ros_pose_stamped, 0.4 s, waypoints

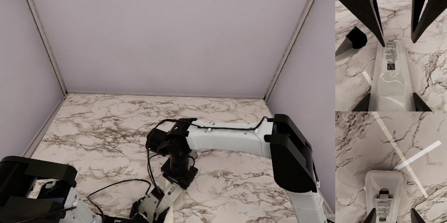R 184 -46 50, -4 -6 -100, -55 -83 7, 43. L 128 12 14, 72 -58 -38, -63 -78 0, 51. Camera -148 15 663, 76 -2 -65, 0 -100 4
right_pose: {position: {x: 0.1836, y: -0.0460, z: 0.0497}, orientation: {x: 0.957, y: -0.289, z: -0.009, w: 0.032}}
right_gripper: {position: 0.0426}
left_pose: {position: {x: 0.1285, y: 0.0124, z: 0.0144}, orientation: {x: 0.783, y: -0.275, z: 0.525, w: 0.187}}
left_gripper: {position: 0.0509}

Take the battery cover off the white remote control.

right_pose: {position: {x: 0.1936, y: -0.0407, z: 0.0532}, orientation: {x: 0.946, y: -0.324, z: -0.007, w: 0.004}}
right_gripper: {position: 0.0421}
left_pose: {position: {x: 0.1268, y: 0.0163, z: 0.0057}, orientation: {x: 0.785, y: -0.294, z: 0.517, w: 0.174}}
left_gripper: {position: 0.0284}
